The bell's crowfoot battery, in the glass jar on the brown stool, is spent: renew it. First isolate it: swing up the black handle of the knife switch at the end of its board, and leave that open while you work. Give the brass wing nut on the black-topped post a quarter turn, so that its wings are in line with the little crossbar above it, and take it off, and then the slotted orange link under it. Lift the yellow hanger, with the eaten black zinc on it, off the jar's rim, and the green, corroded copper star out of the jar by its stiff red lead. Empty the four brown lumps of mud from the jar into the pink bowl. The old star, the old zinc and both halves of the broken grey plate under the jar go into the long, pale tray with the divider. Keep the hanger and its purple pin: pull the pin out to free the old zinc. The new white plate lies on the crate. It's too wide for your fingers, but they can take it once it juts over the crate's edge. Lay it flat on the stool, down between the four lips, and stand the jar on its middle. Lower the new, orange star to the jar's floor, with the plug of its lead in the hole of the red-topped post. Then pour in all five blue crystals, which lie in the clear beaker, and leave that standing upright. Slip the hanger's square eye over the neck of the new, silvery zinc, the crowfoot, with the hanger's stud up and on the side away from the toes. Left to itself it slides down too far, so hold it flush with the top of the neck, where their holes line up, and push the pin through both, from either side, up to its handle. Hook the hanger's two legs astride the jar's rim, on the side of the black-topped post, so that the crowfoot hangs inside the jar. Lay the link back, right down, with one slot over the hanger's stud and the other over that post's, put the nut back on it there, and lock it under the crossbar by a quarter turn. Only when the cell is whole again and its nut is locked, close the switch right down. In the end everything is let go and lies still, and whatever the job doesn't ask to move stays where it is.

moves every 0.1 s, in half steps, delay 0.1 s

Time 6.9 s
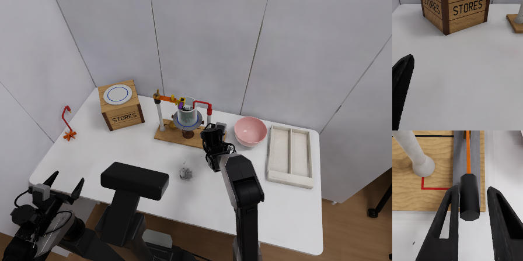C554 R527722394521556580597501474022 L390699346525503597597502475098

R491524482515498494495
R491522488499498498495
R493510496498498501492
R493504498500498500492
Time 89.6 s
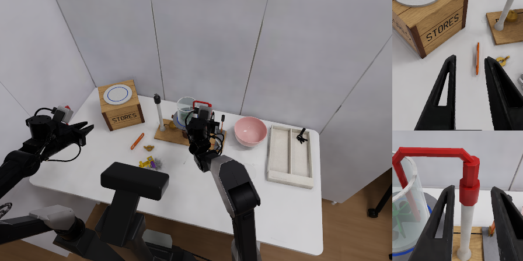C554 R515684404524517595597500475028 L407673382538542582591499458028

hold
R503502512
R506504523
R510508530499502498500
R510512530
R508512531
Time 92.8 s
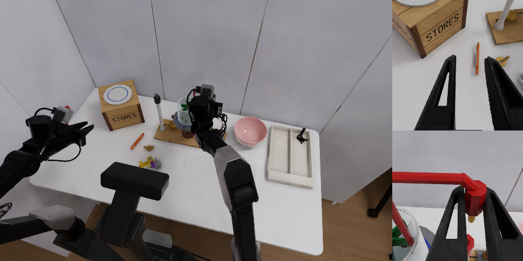C554 R517668413526519595597498474014 L407673382538542582591499458028

R498434499
R496458499
R494480500
R494474502
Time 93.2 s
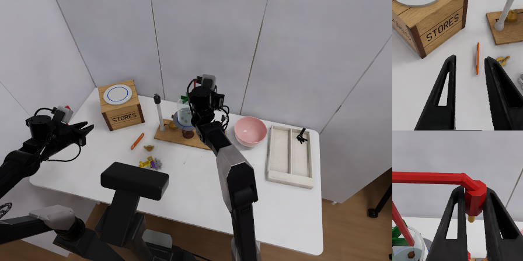C554 R517658413526517595597499474014 L407673382538542582591499458028

R495452503
R538458517502506501490
R578486531502510501490
R606528542498514501490
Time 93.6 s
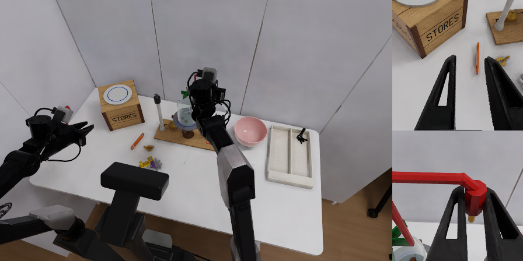C554 R520651415527517595596500473014 L407673382538542582591499458028

R614550542498516501490
R612552533500514500490
R612552526498514501490
R616550515498514501490
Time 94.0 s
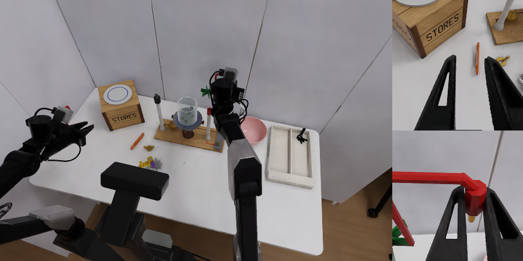C554 R540660422535519592594499465014 L407673382538542582591499458028

R617546511502514499490
R616546501502514499490
R617544496500514500490
R615544488500514500490
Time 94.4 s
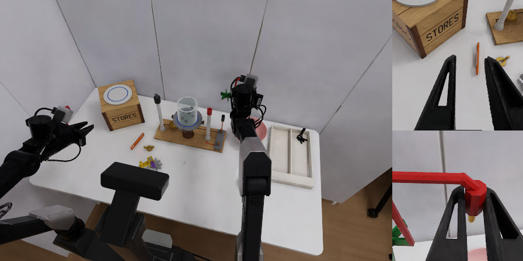C554 R561670424542519589590500457014 L407673382538542582591499458028

R616544484502514499490
R614546476500512500490
R614546470500512500490
R612544462500514500490
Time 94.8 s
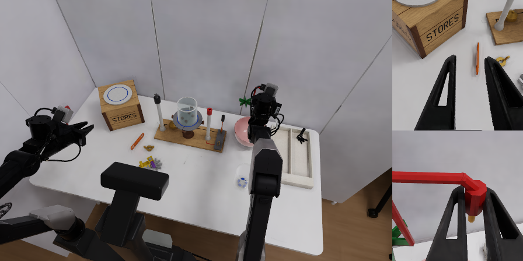C554 R581680421549519585587500451014 L407673382538542582591499458028

R611542458502514499490
R607542451502514499490
R606542445500514500490
R600544439500514500490
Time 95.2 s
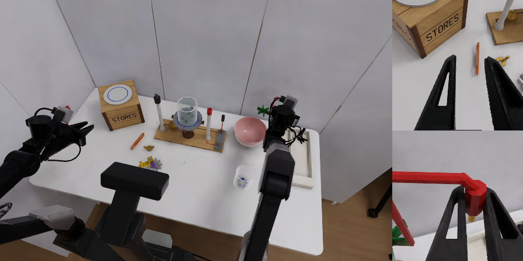C554 R601689414556519581582500443014 L407673382538542582591499458028

R596542433502514499490
R588554435500512500490
R581566439500512500490
R550568462500508500490
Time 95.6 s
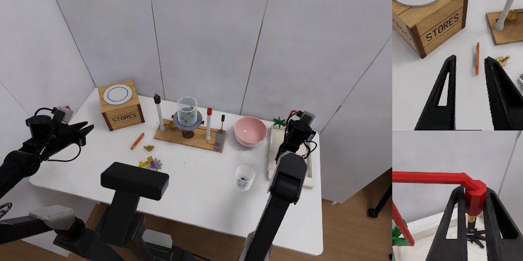C554 R618698402562517577578501437014 L407673382538542582591499458028

R523568484
R504540499
R499516502
hold
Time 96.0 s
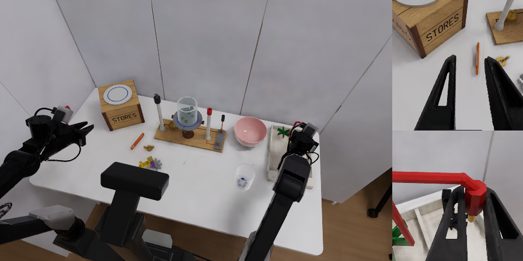C554 R623710398564520574576500435014 L407673382538542582591499458028

R498492501
R498492501
R498494501
R498494501
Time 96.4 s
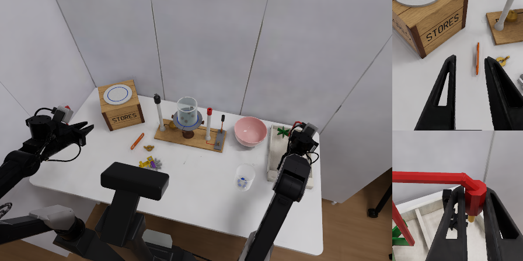C554 R622709398564519575576500435014 L407673382538542582591499458028

R498496501
R500496500
hold
hold
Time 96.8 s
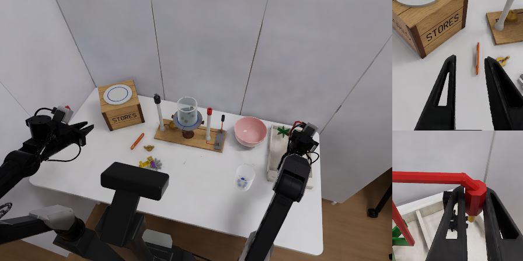C554 R622708398564518575576500435014 L407673382538542582591499458028

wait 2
R491510506
R482520511498498501490
R486538510
R493554504
R498556501
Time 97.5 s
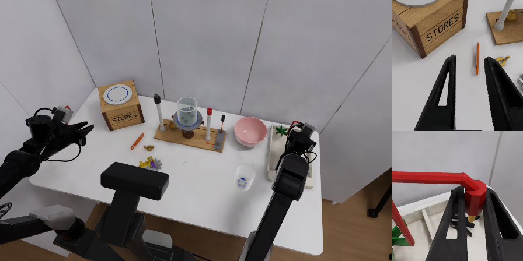C554 R621711400563517576577501436014 L407673382538542582591499458028

R498550501
R498534501
R498518501
R498508501
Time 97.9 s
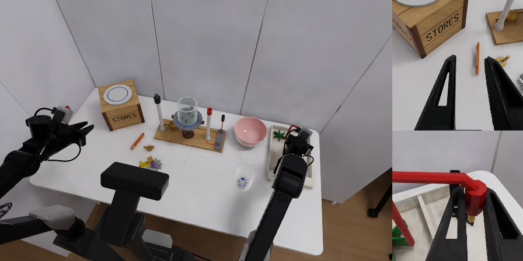C554 R621717400563518576577500436014 L407673382538542582591499458028

R500506500
R500506500
R498504501
hold
hold
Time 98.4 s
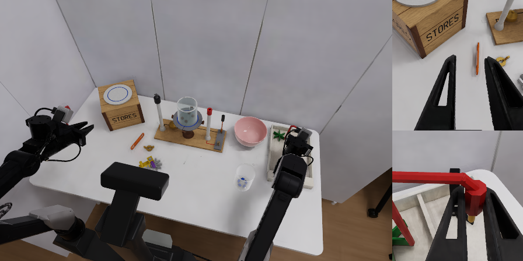C554 R620718400563519575577500436014 L407673382538542582591499458028

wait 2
R502504499
R502508499
R500506500500500500516
R500506500500500500516
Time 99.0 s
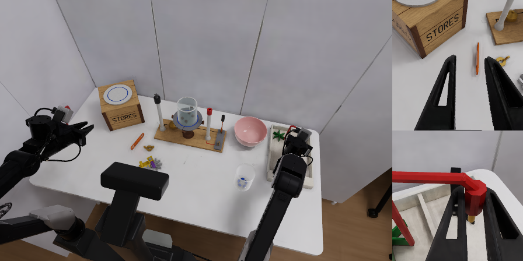C554 R620718400563518575577500436015 L407673382538542582591499458028

R500504500498500501513
R499508498
R500506500
R500504500
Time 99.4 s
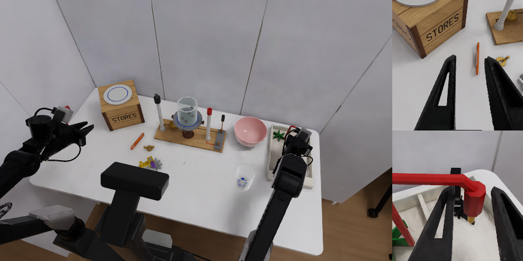C554 R620718400563518576577500436029 L407673382538542582591499458028

hold
R485496481
R469488463
R458462451
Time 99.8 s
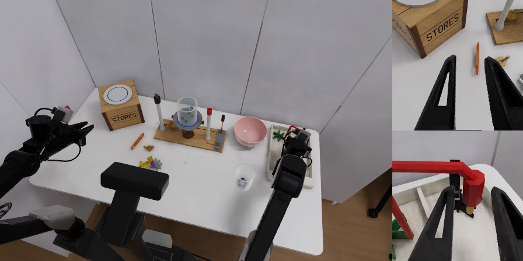C554 R618720396563520575577499436029 L407673382538542582591499458028

R456432450
R431420464506492498500
R408420479506484498500
R385438495504476499540
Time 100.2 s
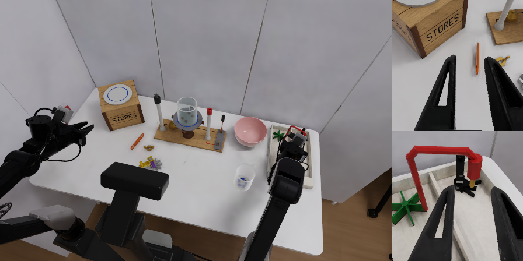C554 R608712389561521577578499438029 L407673382538542582591499458028

R376452501502472499540
R372464502500472500540
R371466503498472501536
R371464503498472501523
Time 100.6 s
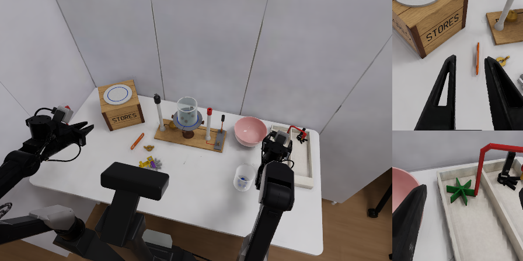C554 R586705389548522585587499451081 L407673382538542582591499458028

R371464503500472500509
R371462505502472501500
R371464505501470502500
R372466502500472500500
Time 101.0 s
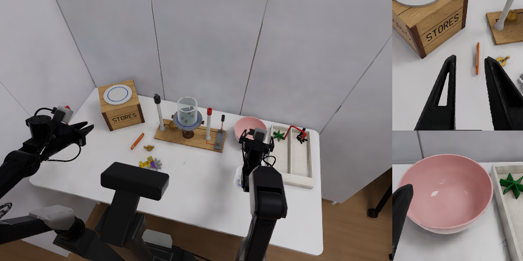C554 R559701390529525592596498471097 L407673382538542582591499458028

R372464502501472502500
R369464503501472502500
R370466501501472502500
R370470501501470502500
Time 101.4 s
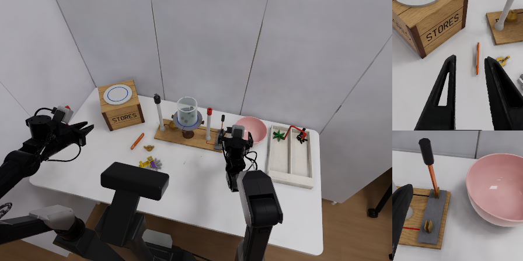C554 R538697390515527595599498485097 L407673382538542582591499458028

R370474501499472502500
R371474505499474502500
R370472507499472502500
R379480528497476503500
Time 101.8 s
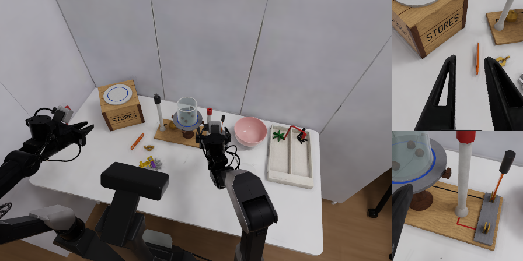C554 R512691391495528596600499505097 L407673382538542582591499458028

R386486546497478503500
R424498557498488501500
R458510559
R485516537
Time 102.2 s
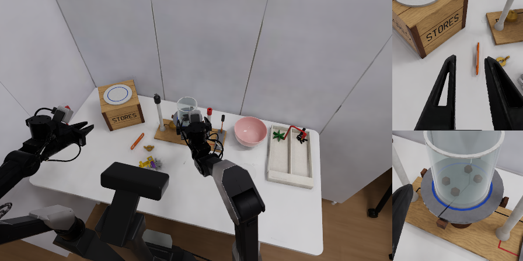C554 R497688401487528595599500514097 L407673382538542582591499458028

R496512516
R501506504
hold
hold
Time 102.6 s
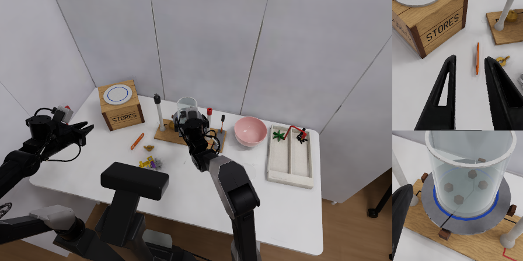C554 R496689402487529595599500514097 L407673382538542582591499458028

R498514515
R494526526
R494534539
R497534544
R498528546
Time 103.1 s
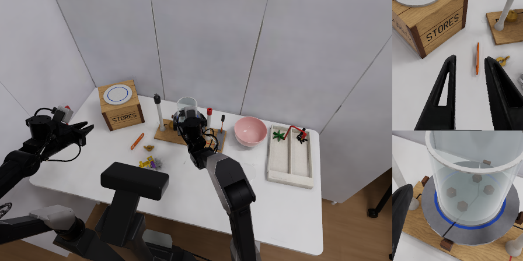C554 R494692407486529595599500515097 L407673382538542582591499458028

R498526548
R498524548
R498524548
R502520531
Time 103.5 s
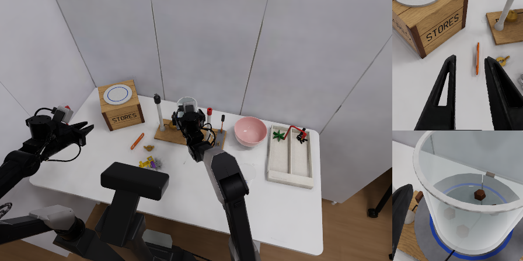C554 R492695417486529595599500514097 L407673382538542582591499458028

R504514514
R503506505500502500460
R503498503500502500460
R502498501500500500460
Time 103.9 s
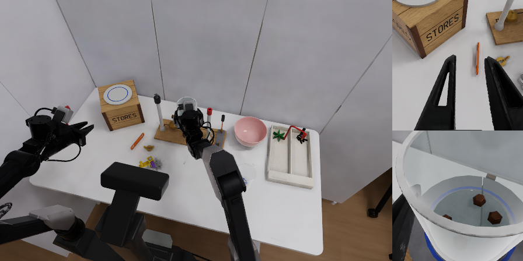C554 R493697418487530595599500514084 L407673382538542582591499458028

R502498501501500502460
R502500501500500500460
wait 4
R502476499
R502454499
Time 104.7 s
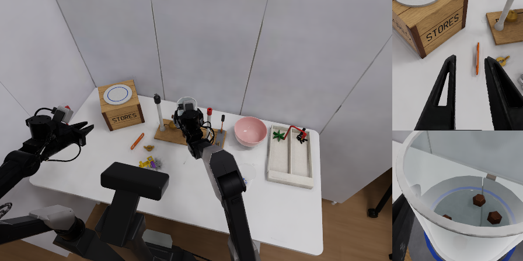C554 R493697419487530594599500514084 L407673382538542582591499458028

R511450464
R521446430507500502490
R534448402507498502490
R546448393509498502490
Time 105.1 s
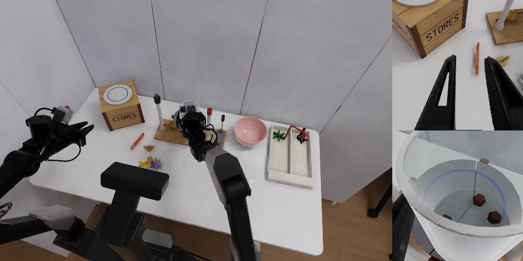C554 R496697411487535593599499514084 L407673382538542582591499458028

R570450403506494492490
R588452419502488483490
R614454445498488478490
R624458461497488474490
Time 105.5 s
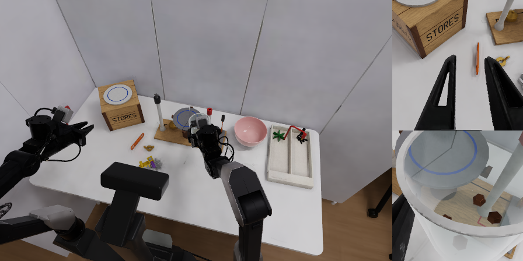C554 R511696392482542589596487526084 L407673382538542582591499458028

R631458478496488470490
R632464484494486469490
R634466492496486468490
R634474492493488467490
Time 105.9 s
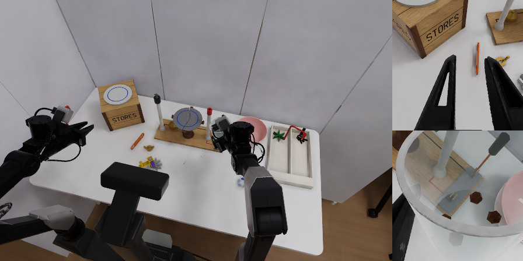C554 R534694388480554582585468542084 L407673382538542582591499458028

R634480492491488465490
R632484492491486465490
R631492503489486468490
R629500512487488468490
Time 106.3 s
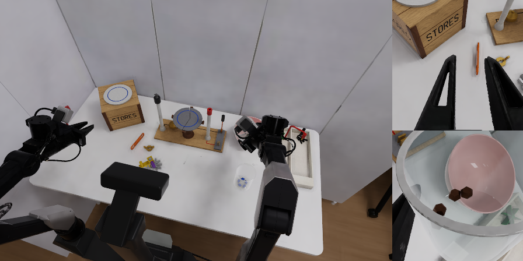C554 R555692385484564575570453555084 L407673382538542582591499458028

R616514542491492475490
R602530564493494481490
R569546591496494491490
R546558606
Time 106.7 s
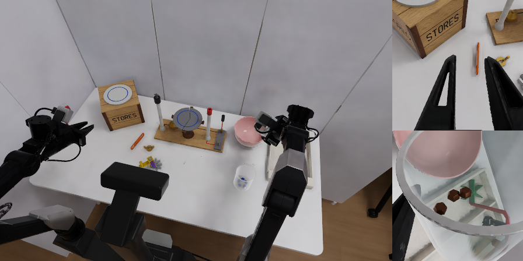C554 R577694395491570570556445562084 L407673382538542582591499458028

R525566595494498485490
R514570577491498467490
R491560544490496455490
R479542522493496448490
